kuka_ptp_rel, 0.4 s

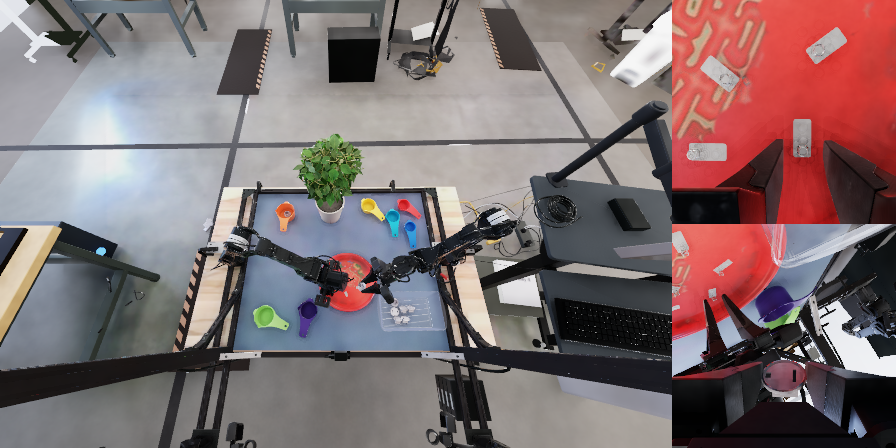R joints 20 84 28 34 0 32, -141 -84 141, -32 87 -38, -86 -11 49, 33. L joints -16 120 78 -32 -1 -1, -119 31 24, -7 -30 -95, -97 25 -1, 21. Camera -301 19 1035, 43 0 -90, 0 -100 0

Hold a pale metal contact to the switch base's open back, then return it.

R: GRIP(0.0)
L: PTP_REL {A1 -0.05, A2 0.02, A3 -0.22, A4 0.32, A5 -0.11, A6 -0.02}
L: GRIP(0.0)
